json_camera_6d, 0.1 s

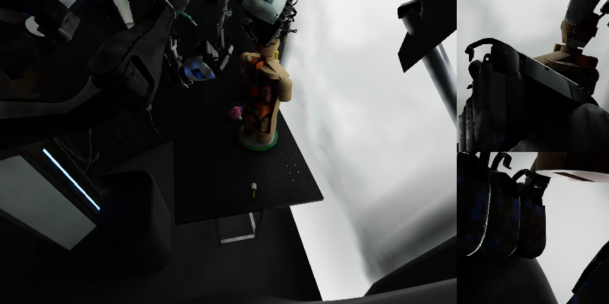R 104 -301 602, 45 -29 84, -88 -32 36, 62, tips 48 123 77, 53 37 82, 28 80 14, 41 79 -2, 54 79 -14. L -32 -350 782, 70 -43 57, 70 27 -66, 76, tips 35 -126 76, 36 -24 81, 23 -73 15, 37 -72 0, 52 -72 -12. Camera 630, -2 -65 -76
{"right": {"position": [0.104, -0.301, 0.602], "rotation": [-0.163, 0.904, 0.395, -0.877, -0.316, 0.362], "gripper": 0.062, "thumb": [0.048, 0.123, 0.077], "index": [0.053, 0.037, 0.082], "middle": [0.028, 0.080, 0.014], "ring": [0.041, 0.079, -0.002], "little": [0.054, 0.079, -0.014]}, "left": {"position": [-0.032, -0.350, 0.782], "rotation": [-0.130, -0.859, -0.495, 0.702, 0.273, -0.658], "gripper": 0.076, "thumb": [0.035, -0.126, 0.076], "index": [0.036, -0.024, 0.081], "middle": [0.023, -0.073, 0.015], "ring": [0.037, -0.072, 0.000], "little": [0.052, -0.072, -0.012]}}

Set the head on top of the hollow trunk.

{"right": {"position": [0.104, -0.300, 0.604], "rotation": [-0.167, 0.906, 0.388, -0.879, -0.315, 0.357], "gripper": 0.045, "thumb": [0.048, 0.123, 0.077], "index": [0.053, 0.036, 0.082], "middle": [0.028, 0.080, 0.014], "ring": [0.041, 0.079, -0.002], "little": [0.054, 0.079, -0.014]}, "left": {"position": [-0.032, -0.350, 0.782], "rotation": [-0.129, -0.859, -0.495, 0.702, 0.273, -0.657], "gripper": 0.081, "thumb": [0.035, -0.125, 0.076], "index": [0.036, -0.024, 0.081], "middle": [0.023, -0.073, 0.015], "ring": [0.037, -0.072, 0.000], "little": [0.053, -0.072, -0.012]}}
